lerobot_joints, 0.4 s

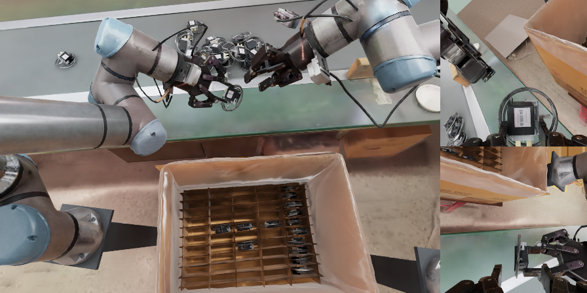R joints 114 -73 105 -135 -46 20, 418 36 250, -12 70 -71, -12 70 71, 52. L joints 44 -77 129 -182 -114 -112, 414 113 199, 13 -70 -70, -81 33 -48, 39. Camera 50 52 737, 35 10 -93, 12 -99 -6
{"right_j1.pos": 114.3, "right_j2.pos": -72.8, "right_j3.pos": 104.5, "right_j4.pos": -135.2, "right_j5.pos": -46.4, "right_j6.pos": 20.3, "right_grip.pos": 59, "left_j1.pos": 44.2, "left_j2.pos": -77.2, "left_j3.pos": 129.5, "left_j4.pos": -182.0, "left_j5.pos": -113.9, "left_j6.pos": -111.9, "left_grip.pos": 44}

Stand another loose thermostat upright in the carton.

{"right_j1.pos": 114.4, "right_j2.pos": -72.4, "right_j3.pos": 104.3, "right_j4.pos": -135.4, "right_j5.pos": -46.4, "right_j6.pos": 20.5, "right_grip.pos": 59, "left_j1.pos": 44.0, "left_j2.pos": -77.0, "left_j3.pos": 129.2, "left_j4.pos": -182.0, "left_j5.pos": -113.8, "left_j6.pos": -112.1, "left_grip.pos": 0}
